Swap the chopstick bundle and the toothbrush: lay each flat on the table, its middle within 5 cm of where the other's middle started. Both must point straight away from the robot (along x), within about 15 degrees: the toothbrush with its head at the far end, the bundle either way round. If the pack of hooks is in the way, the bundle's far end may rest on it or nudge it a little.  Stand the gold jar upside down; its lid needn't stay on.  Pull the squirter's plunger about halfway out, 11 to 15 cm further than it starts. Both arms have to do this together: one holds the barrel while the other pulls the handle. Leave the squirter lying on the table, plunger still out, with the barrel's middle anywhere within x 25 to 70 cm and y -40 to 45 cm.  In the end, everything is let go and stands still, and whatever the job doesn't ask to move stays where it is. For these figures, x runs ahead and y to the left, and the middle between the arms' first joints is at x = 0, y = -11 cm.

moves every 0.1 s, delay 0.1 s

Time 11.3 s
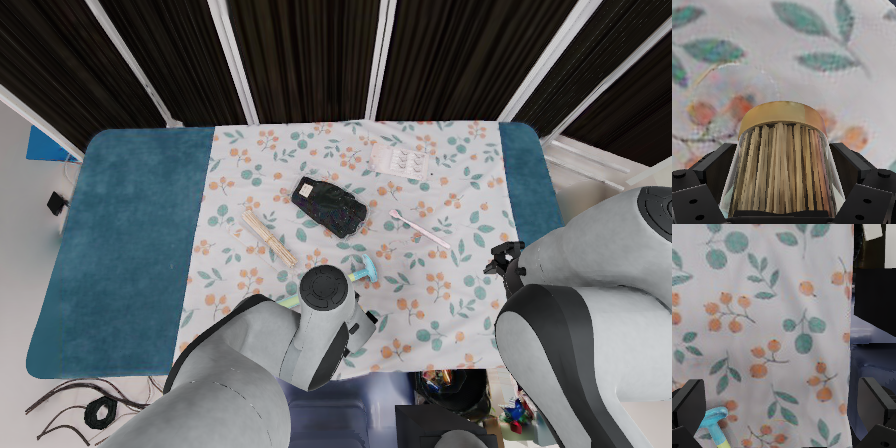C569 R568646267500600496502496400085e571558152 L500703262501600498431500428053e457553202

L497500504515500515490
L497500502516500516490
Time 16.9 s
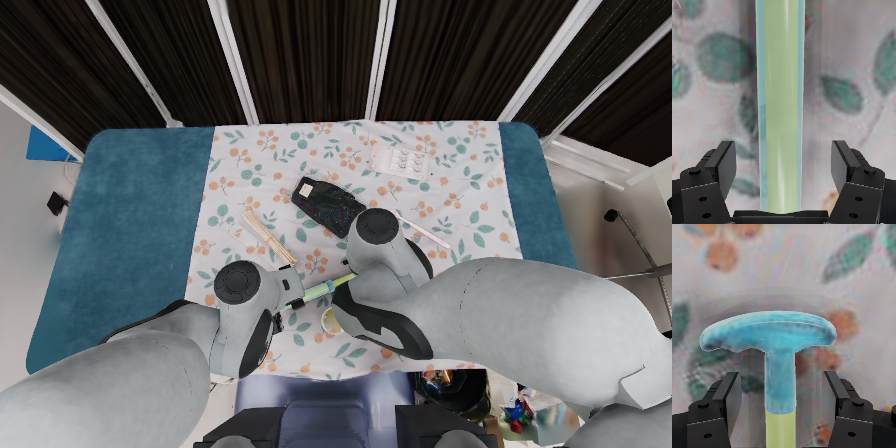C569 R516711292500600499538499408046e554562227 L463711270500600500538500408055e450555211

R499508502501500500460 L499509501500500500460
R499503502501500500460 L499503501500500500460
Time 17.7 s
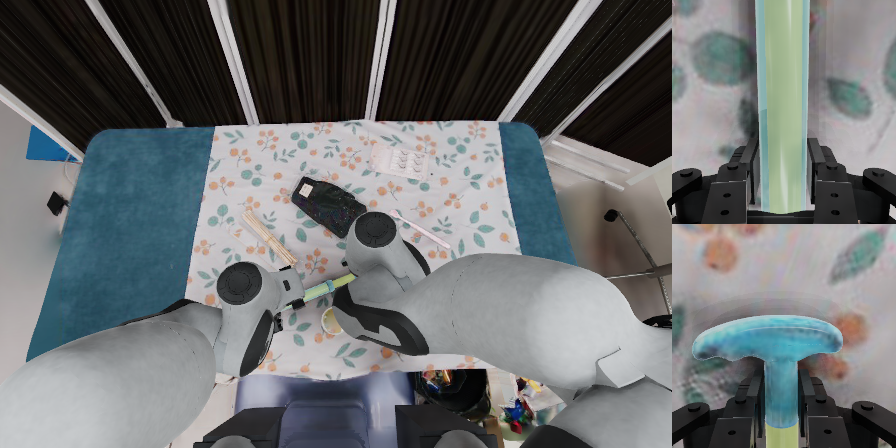C569 R516713293500600500539500408018e554564229 L462713270500600500538500408025e450556213

hold
hold
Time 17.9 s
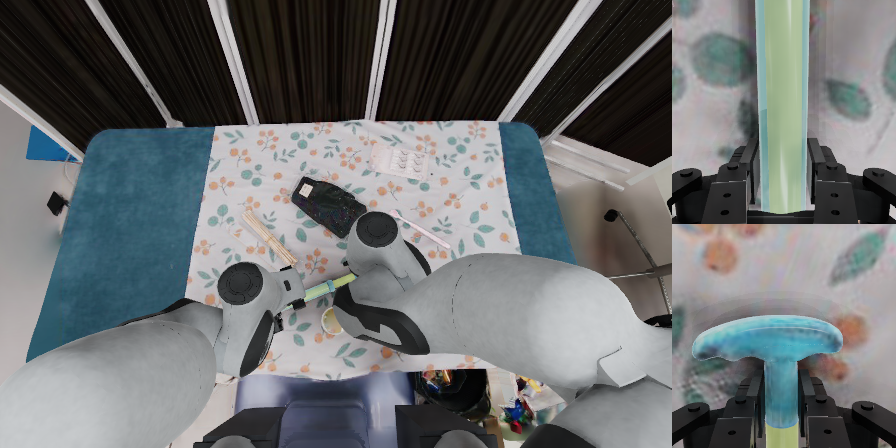C569 R516713293500600500538500408018e554564229 L462713270500600500538500408025e450556213

hold
hold
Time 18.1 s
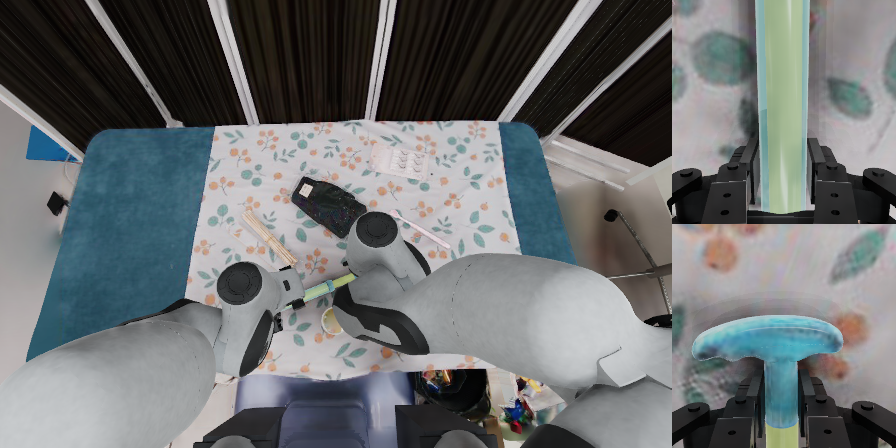C569 R516713293500600500538500408017e554564229 L462713270500600500538500408025e450556213

R507499503 L497499498
R513497505 L494498497
R521497508 L490497496
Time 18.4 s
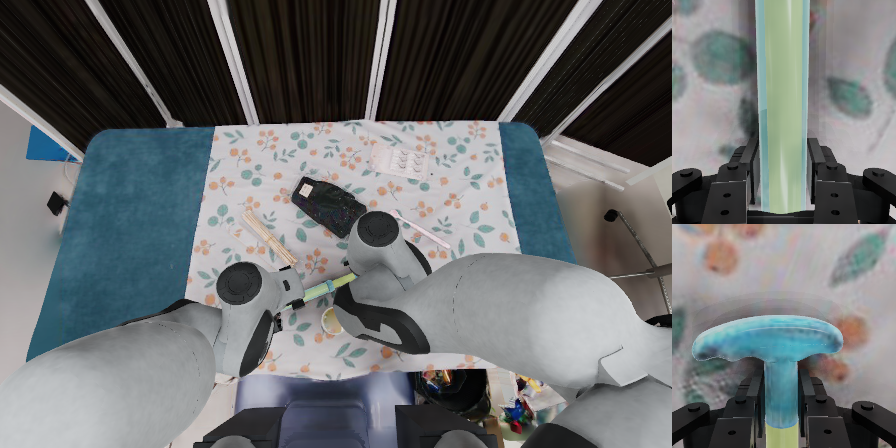C569 R517713293500600500538500408017e555563229 L462713270500600500538500408025e450556213

R523497509 L489498495
R524499509 L489499495
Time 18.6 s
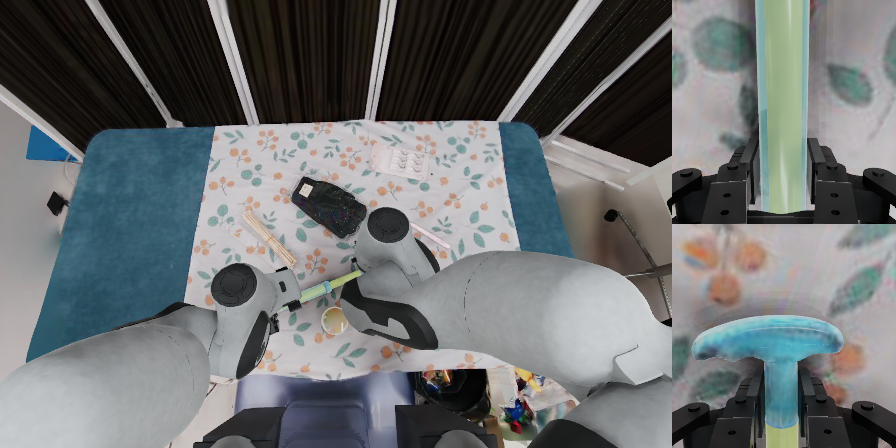C569 R522712295499600500538500408017e557563229 L460713269500600500538500408025e449555212

R525499510 L489500495
R524499510 L488500495
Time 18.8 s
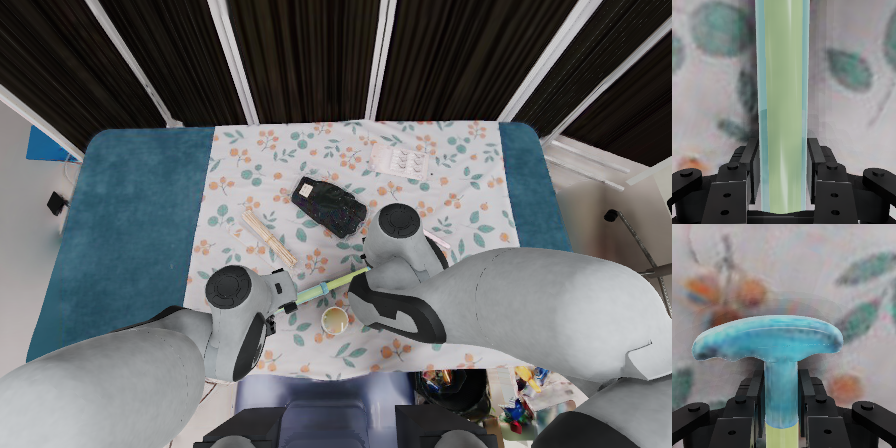C569 R527712297499600500538500408017e558563230 L458713268500600500538500408025e448555211

R524500510 L488500495
R520500509 L489500496
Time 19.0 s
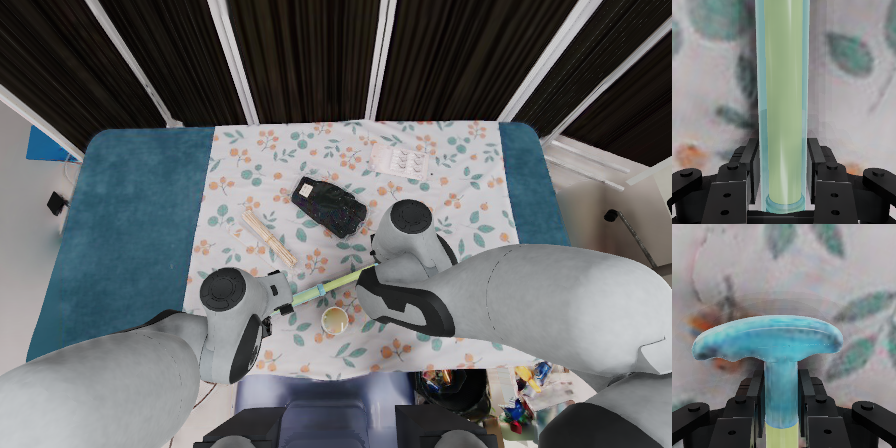C569 R532712299499600500538500408017e560563230 L455713267500600500538500408025e448555211

R517501508 L491500497
R509501504 L495500498
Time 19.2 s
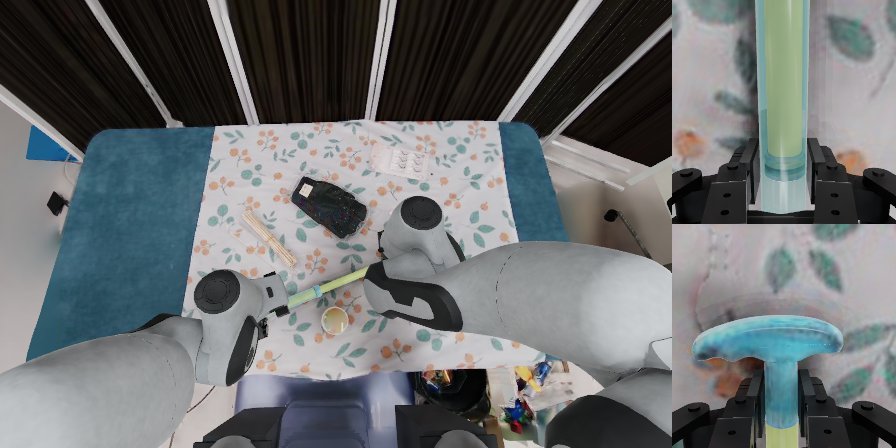C569 R536712301499600500538500408017e561563230 L454713267500600500538500408025e447555211

R503501502 L498500499
hold
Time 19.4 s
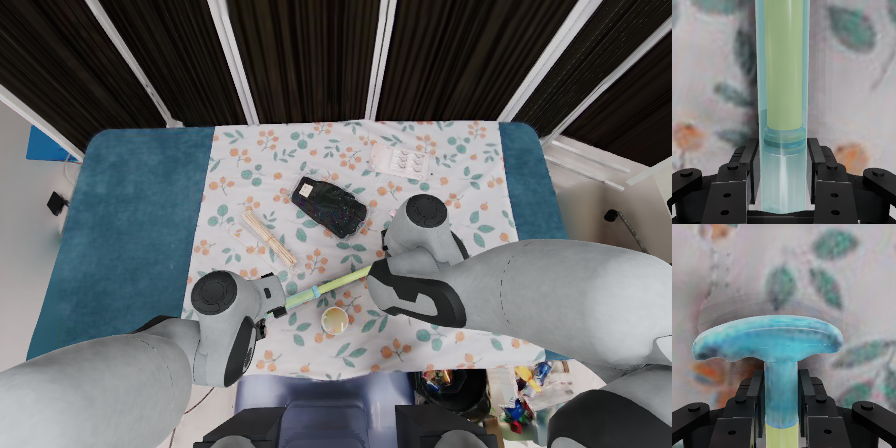C569 R536712301499600500538500408017e562563231 L453713266500600500538500408025e447555211

hold
R499500500500500499522 L500499500500500500522
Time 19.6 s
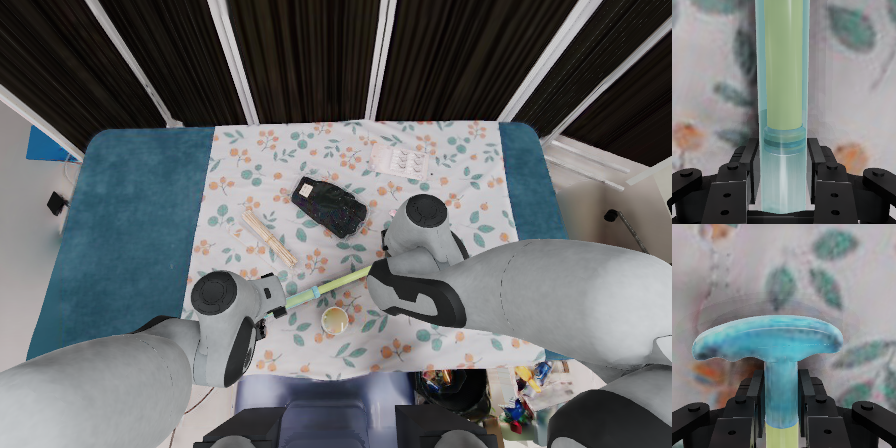C569 R536712301499600500538500408017e562563231 L453713266500600500538500408025e447555211

R499500500500500499522 L500499500500500500522
R500500500500500499522 L500499500500500500522
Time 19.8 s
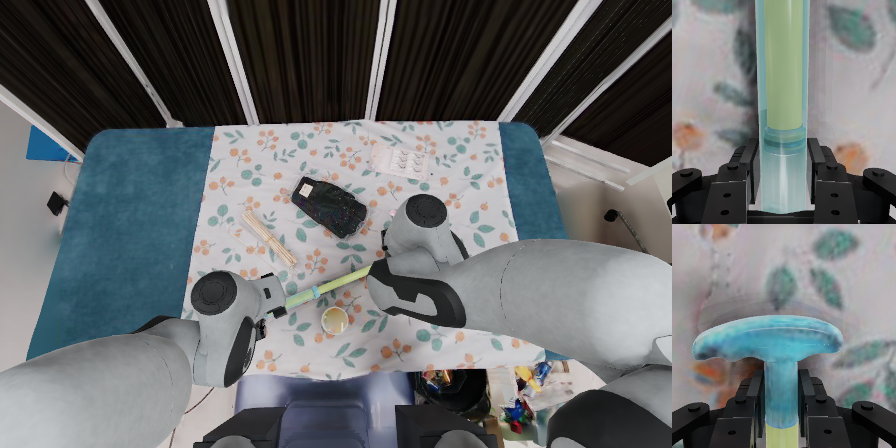C569 R536712301500600500538500408026e561563231 L453713266500600500539500408032e447555211

R501500501500500500514 L500499500500500500515
R501491501500500500505 L500494500500500500506
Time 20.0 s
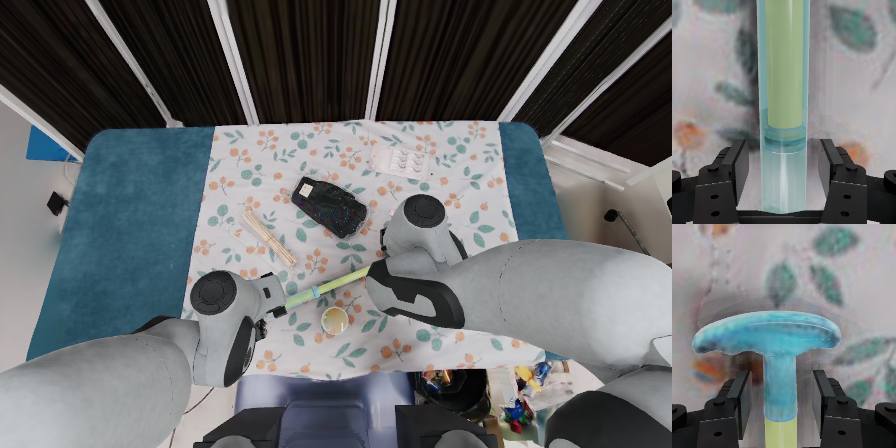C569 R536712301500600500538500408040e561563231 L453713266500600500539500408047e447554210

R500481500 L500488500
R500469500500496500500 L500477500
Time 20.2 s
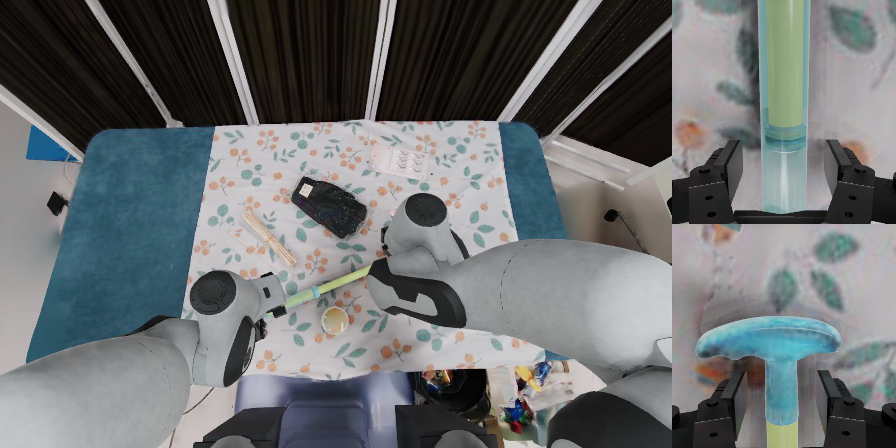C569 R536709302500600500538500408040e562562228 L453711267500600500539500408047e447554207

R503465500499493500500 L500471501500501500500
R508478504499483500500 L501474506500505500500
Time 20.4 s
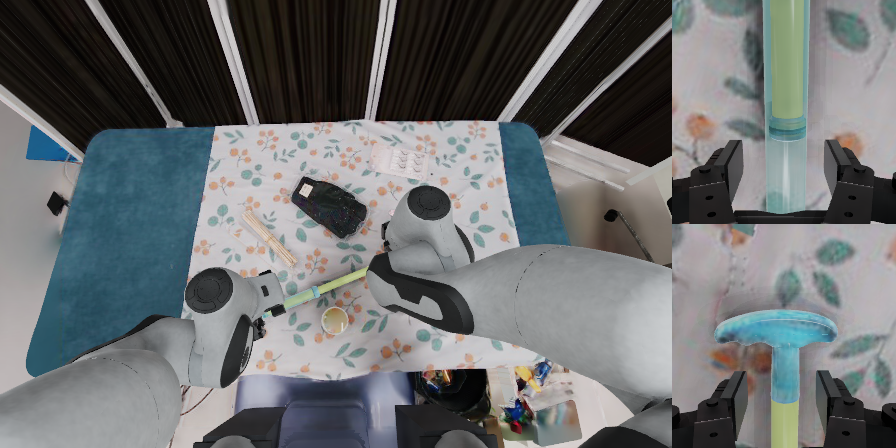C569 R537704302500600500542500409040e562560225 L453707267500600500539500408047e447552202

R511491508500474500500 L501480511499509500500
R514502512500467501500 L502492521499514500500
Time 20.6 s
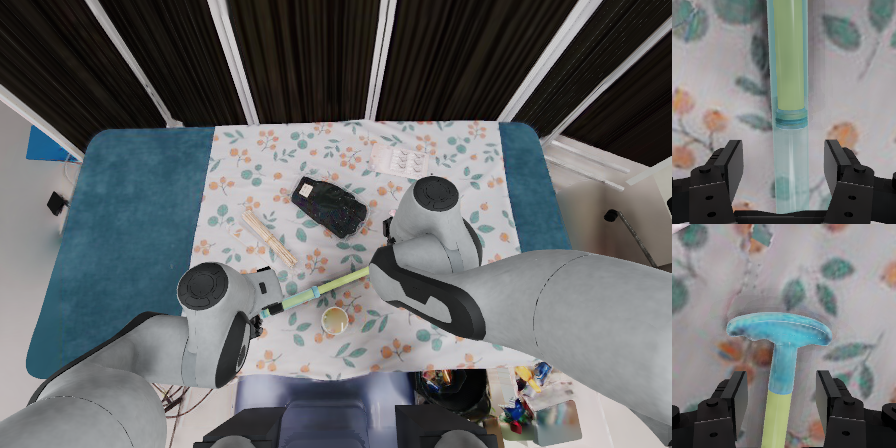C569 R539699304501600500560500420040e564558222 L453701269500600500532500405047e446551196

R516504514500462501500 L501497530500518500500
R516504516500460501500 L501504536500522500506
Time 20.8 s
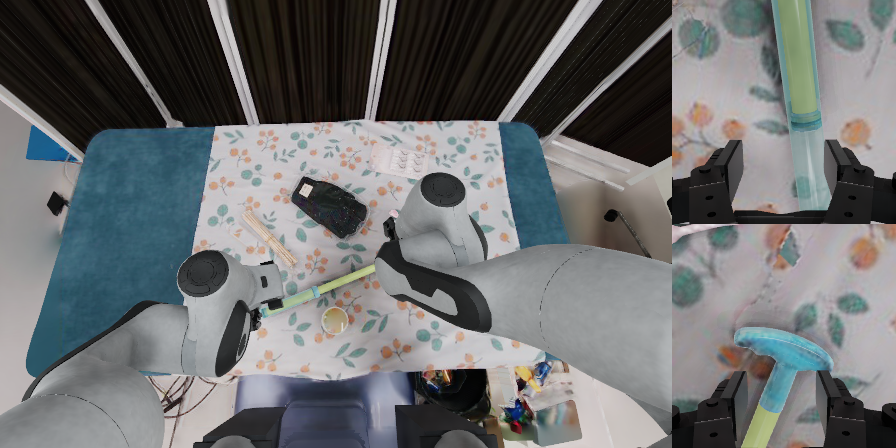C569 R542700306500600500580500440040e565559224 L454699274500600501519500402047e446551198

R517504515500460500500 L501506539499525500506
R516504514500461500500 L502505541499525500507
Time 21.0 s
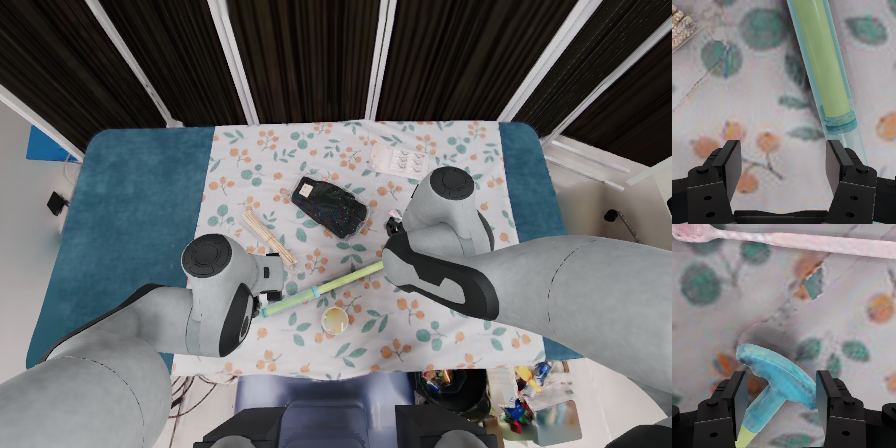C569 R546701310500600500594500467040e567560226 L454701282500600500500500400053e447553205

R516503515500461500500 L502504541500525500500
R516504515499460500500 L501505540500525500505
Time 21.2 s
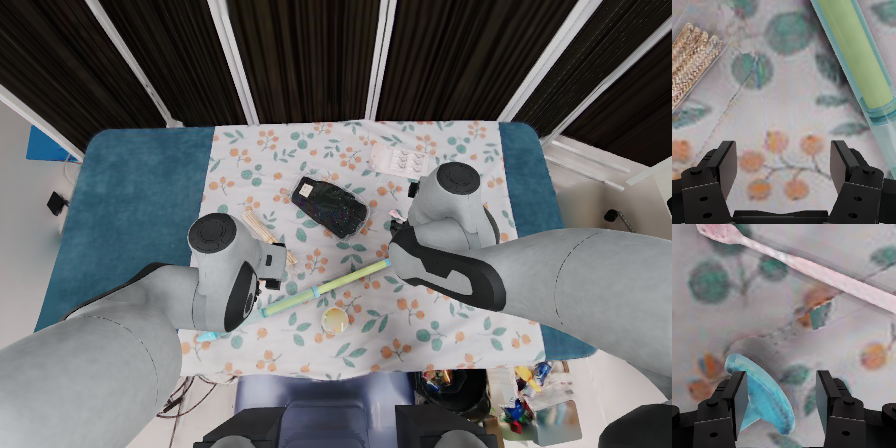C569 R550701313500600500600500496040e569561228 L454701290500600500482500402056e447555211

R516504515499460500500 L500505540500525500500
R516504515500460500500 L501505541499525500505
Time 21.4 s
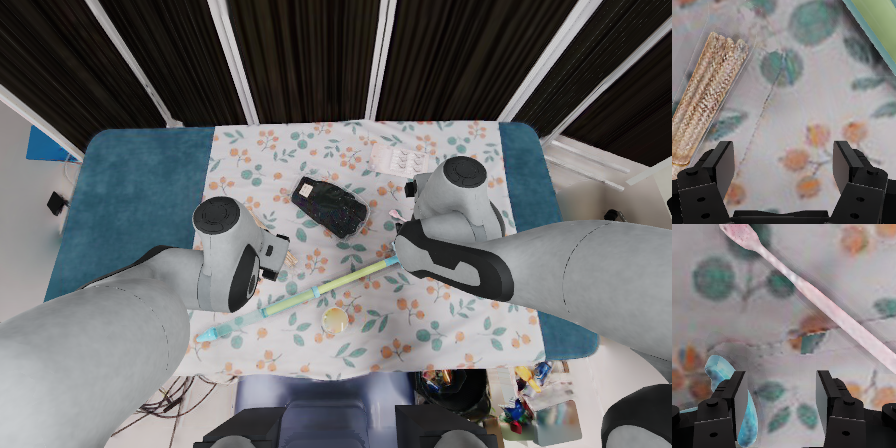C569 R553702316500600500597500526040e572563230 L454702298500600500464500407058e447557217

R517503515500461501500 L502505541499525500500
R516504513500463500500 L502504535499522500500
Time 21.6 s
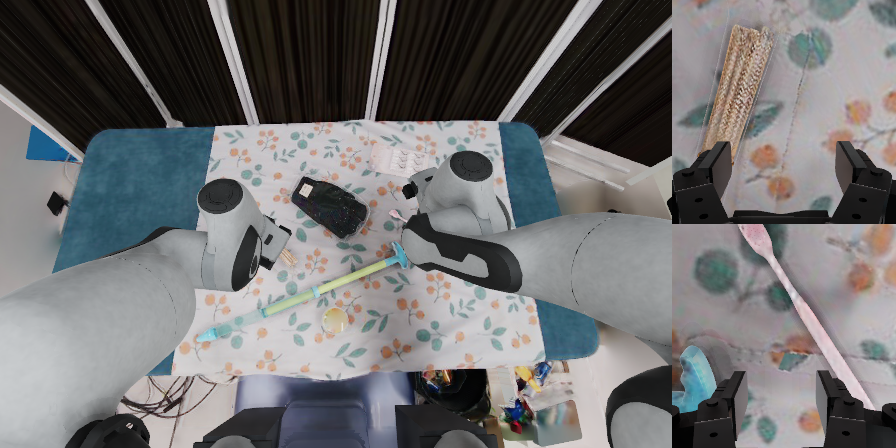C569 R557703319500600500585500553040e575564232 L454703307500600500447500415061e447560223

R514503514500464500500 L501504531500519500500
R509503510500474500500 L501503521500514500500
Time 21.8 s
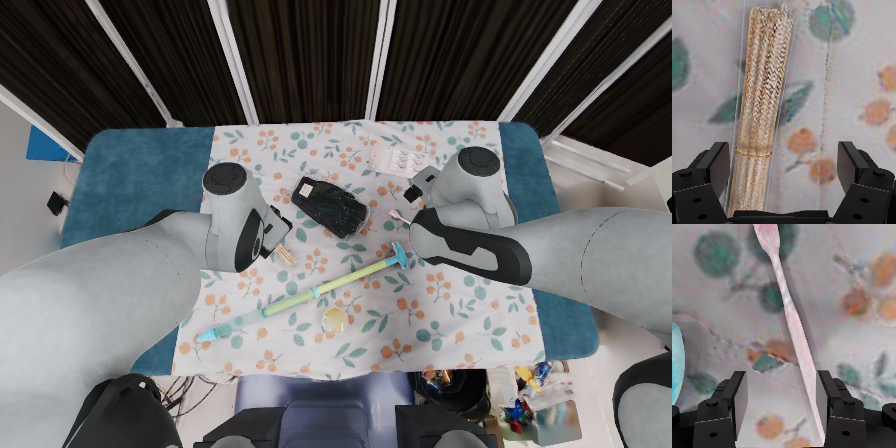C569 R560704321501600500567499574040e577565234 L455704313500600500435500424061e447563227

R506502507499483501500 L501503515500509500500
R503501503500491500500 L500501507500504500500
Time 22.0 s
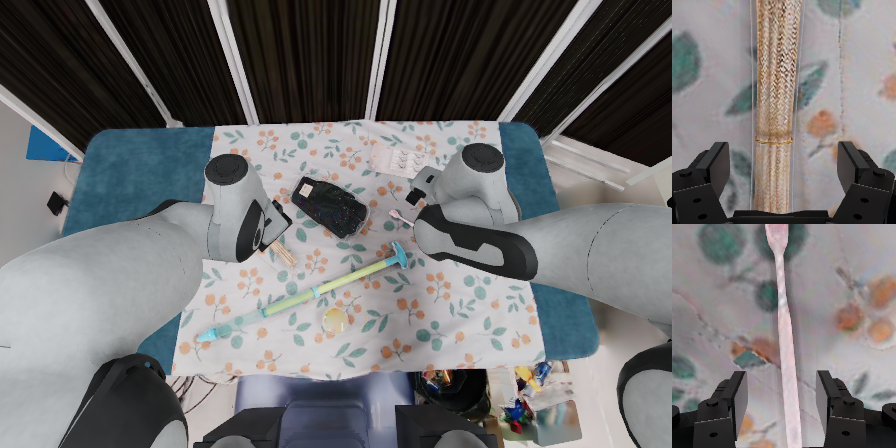C569 R561704323500600500557500582040e579566235 L455704316500600500430500429061e446564229

L500500503
hold
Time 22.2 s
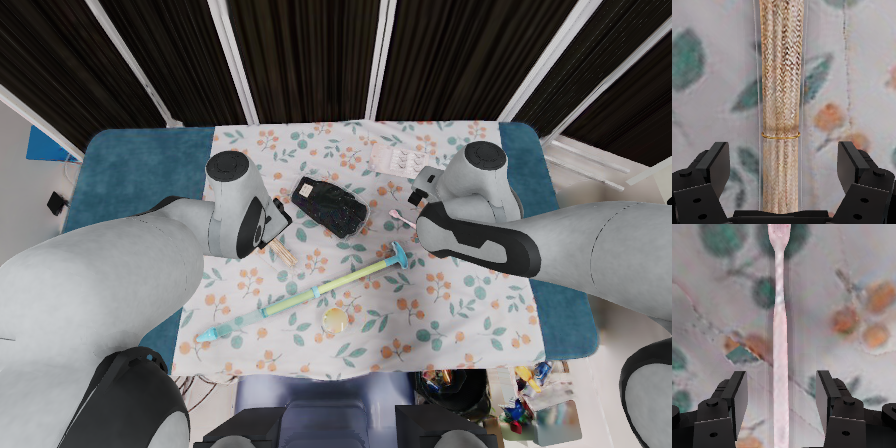C569 R562704323500600500555500583040e579567235 L455704317500600500430500429061e446564230

hold
hold
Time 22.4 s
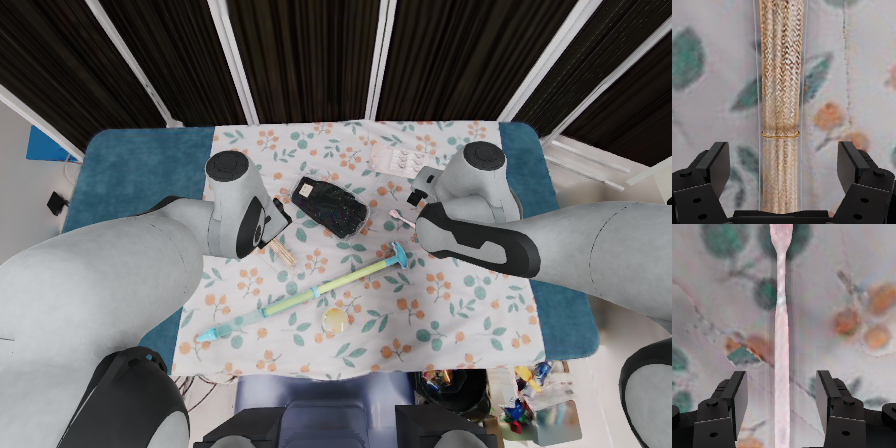C569 R562704323500600500555500583040e579567235 L455704317500600500429500429061e446564230

hold
hold
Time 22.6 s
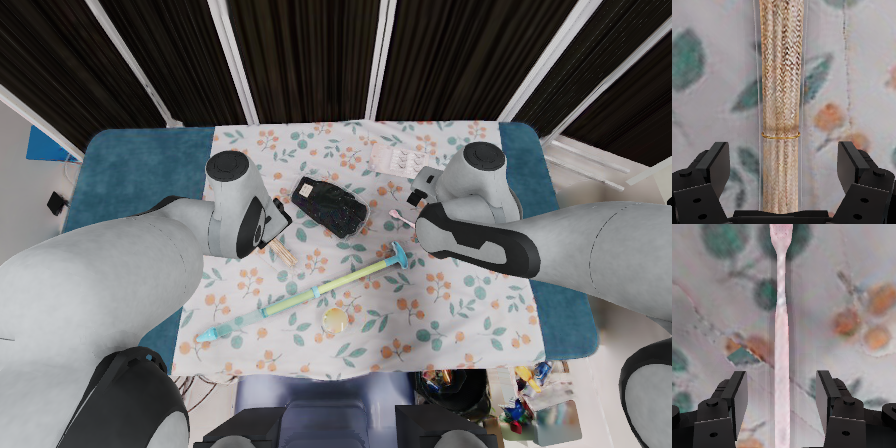C569 R562704323500600500555500583040e579567235 L455704317500600500429500429061e446564230

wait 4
R500506499 L501507501
R501512499 L502513501
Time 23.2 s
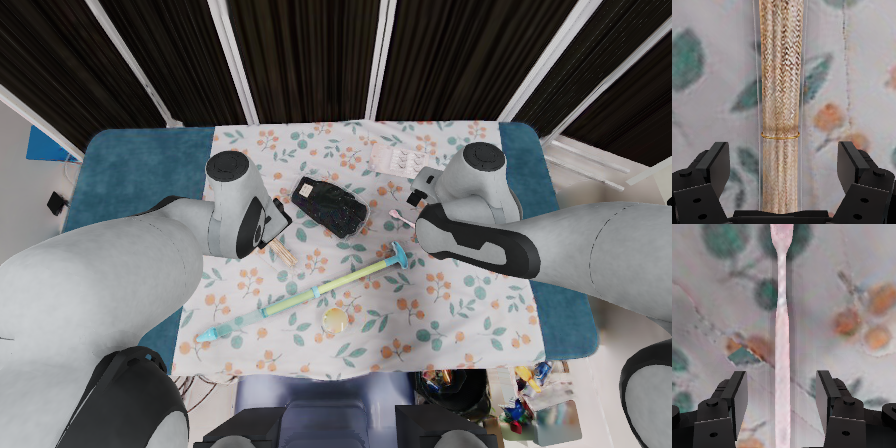C569 R562704323500600500555500583040e579567236 L455705317500600500429500429061e446565231

R501518499 L502518501
R501519501 L502517501
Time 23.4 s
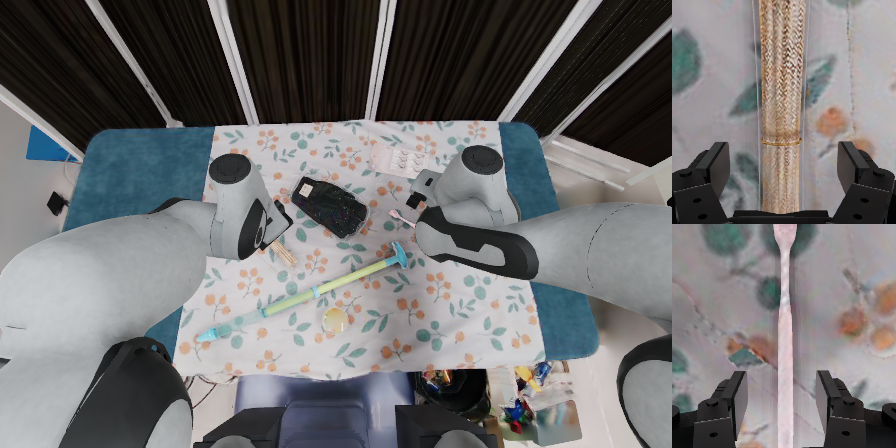C569 R562708322500600500555500583040e580568237 L455709317500600500429500429061e446566233

R501516502 L501514501
R500513502 L500513501
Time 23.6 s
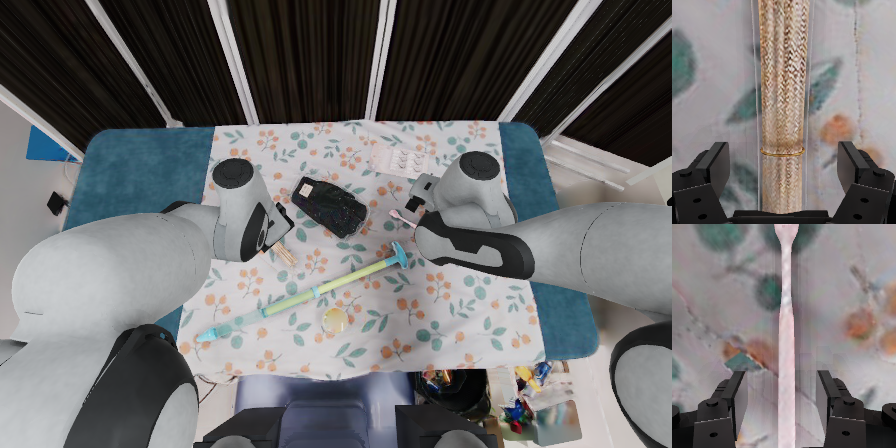C569 R562711322500600500555500583040e580570239 L456712317500600500429500429061e446568235

R501508502500501500460 L499508501500501500460
R500503502500501500460 L499502501500501500460
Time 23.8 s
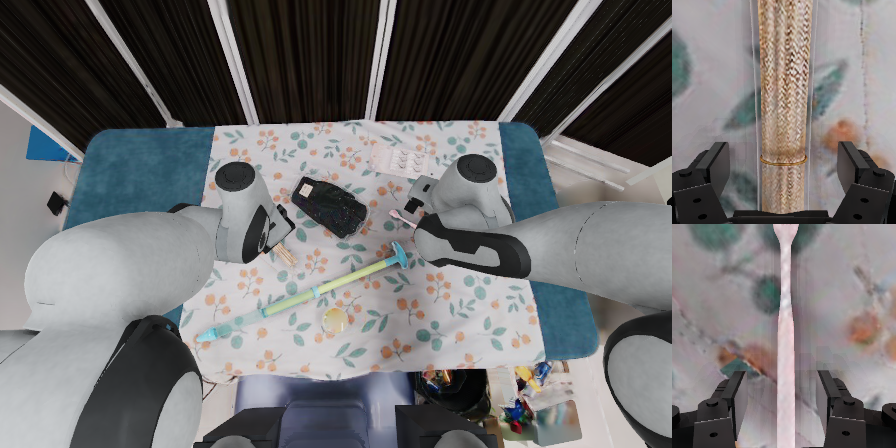C569 R562713322500600500556500583036e580571240 L456714317500600500429500429058e446569236

R501500502500500500463 L499498501500500500460
R500500501499500500473 L499498500500500500460
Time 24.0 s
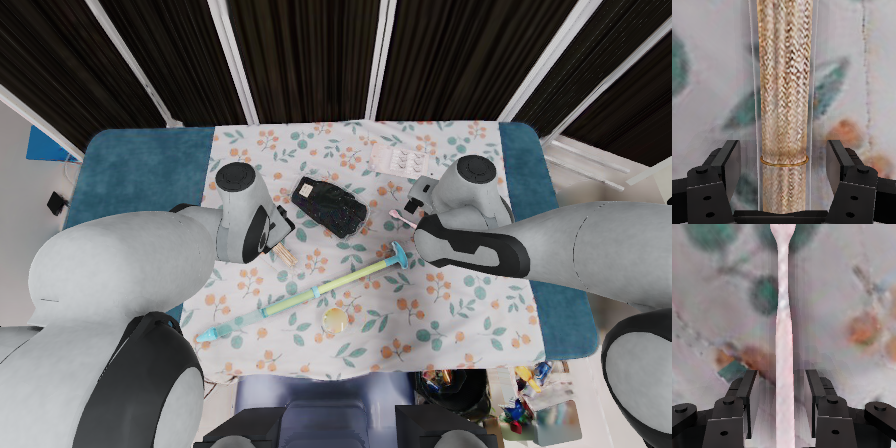C569 R562713323500600500556500583022e580571240 L456714317500600500429500430045e446569236

R501500500499500500482 L500499500500500500460
R500500500499500500490 L500499500500500500468
